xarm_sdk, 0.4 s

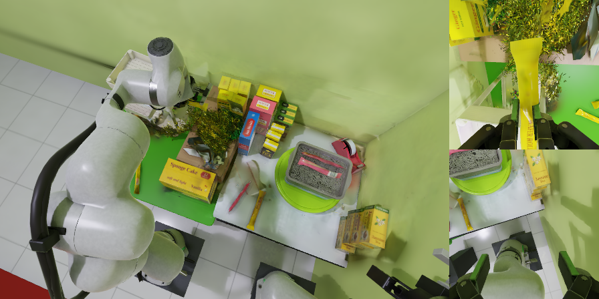R 149 -369 507, 25 -7 -97, -26 -96 0, 91. L 552 346 308, 16 0 -99, -99 2 -16, 20. Camera 107 26 1134, 33 12 -93, 34 -94 0
right.set_servo_cartesian([149.2, -368.6, 506.5, 179.9, -15.2, -15.2])
right.set_gripper_position(850)
left.set_servo_cartesian([552.3, 345.5, 307.9, -170.6, 0.1, -91.2])
left.set_gripper_position(191)

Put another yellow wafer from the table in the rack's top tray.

right.set_servo_cartesian([149.3, -368.6, 506.5, 179.9, -15.1, -15.2])
left.set_servo_cartesian([585.9, 416.3, 310.0, -171.9, -0.1, -92.8])
left.set_gripper_position(188)
